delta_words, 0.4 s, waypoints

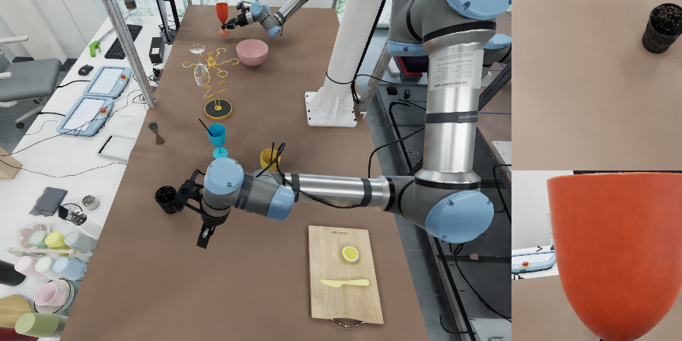R -212 927 1804, -94 34 4, 8 11 99, 14. L -132 745 293, -23 97 1, 28 6 96, 87. Camera 1021, 1 83 56, 100 -1 0

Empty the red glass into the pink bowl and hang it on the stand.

R right 1 up 116 away 1 tipnear 20 cw 7 tipleft 1 close 14 L open 1
